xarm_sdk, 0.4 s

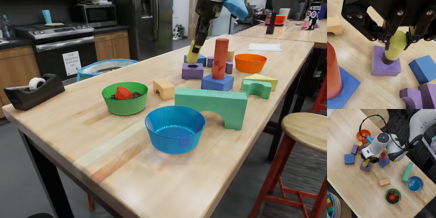R 619 -139 108, 36 -9 -93, 61 -73 30, 32. Camera 152 423 262, 66 -58 -48, -66 -75 -1
arm.set_servo_cartesian([619.4, -139.1, 108.5, 161.9, -12.1, 43.6])
arm.set_gripper_position(309)

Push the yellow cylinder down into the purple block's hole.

arm.set_servo_cartesian([612.0, -137.6, 94.8, 161.9, -12.1, 43.4])
arm.set_gripper_position(0)
